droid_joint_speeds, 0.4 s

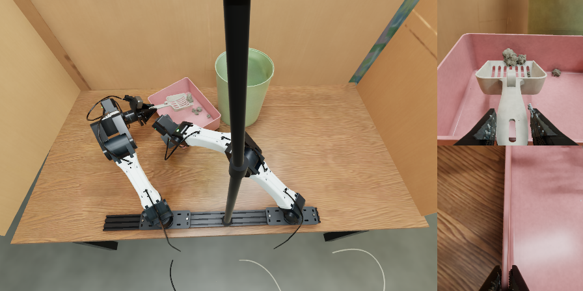R joints 60 140 121 -35 22 15, 369 237 87, 60 25 -76, 55 -82 16, 4. L joints 29 130 89 -18 81 58, 491 333 136, 55 -82 -13, -83 -56 0, 21. Camera -189 48 909, 51 -2 -86, -3 -100 0

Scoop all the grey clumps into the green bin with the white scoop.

[0.00, 0.00, -0.01, 0.01, -0.01, 0.00, 1.00, -0.02, 0.01, 0.00, 0.06, -0.01, -0.06, 1.00]
